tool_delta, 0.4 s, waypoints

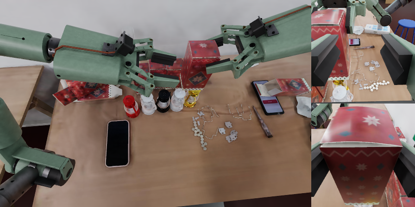R 122 259 247, -92 38 -3, -4 0 100, 57. L 32 236 188, 96 29 3, 3 0 -100, 44. Camera 551, 0 90 43, 100 0 0

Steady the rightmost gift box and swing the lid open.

R504492508500501500489 L502499506500500500502
